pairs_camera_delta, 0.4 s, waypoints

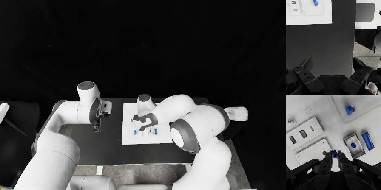R 8 223 1133, 0 63 77, 90 34 -28, 11. L -251 175 878, -3 66 75, 1 75 -66, 85. Camera 1093, 2 -65 -76

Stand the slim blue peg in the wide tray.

R: position x=+38 y=+1 z=-2 rotation rx=-1.0 ry=-14.2 rz=-15.4 grip=-11
